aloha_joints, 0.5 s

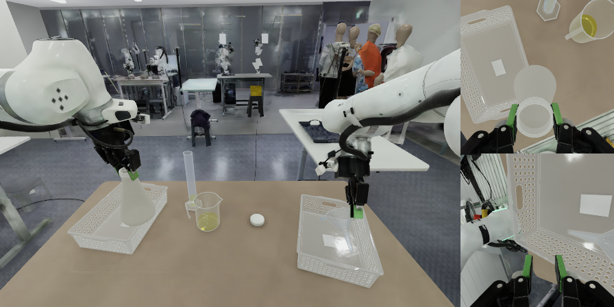R joints 9 12 -12 -108 6 80 -79, 420 -406 139, -62 11 -78, 75 -22 -62, 28. L joints -16 -26 -1 -132 -2 118 10, 445 263 270, 19 -8 -98, -41 -91 -1, 41. Camera -74 -36 591, 90 1 -45, 1 -100 -1
[-0.284, -0.457, -0.026, -2.307, -0.034, 2.058, 0.174, 0.49, 0.151, 0.207, -0.218, -1.883, 0.108, 1.400, -1.377, 0.34]

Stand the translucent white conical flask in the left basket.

[-0.232, -0.422, 0.080, -2.285, -0.016, 2.061, 0.292, 0.00, 0.151, 0.207, -0.218, -1.883, 0.108, 1.400, -1.377, 0.33]
